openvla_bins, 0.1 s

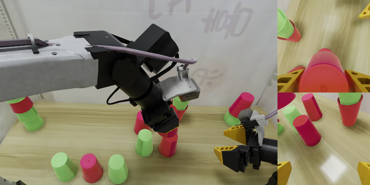R 239 138 485, -74 -2 67, 63 -35 69, 82. L 73 57 440, 53 50 69, 23 70 -68, 47. Camera 544, 2 -71 -71

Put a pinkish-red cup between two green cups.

134 126 127 123 138 134 225 122 134 124 127 126 128 100
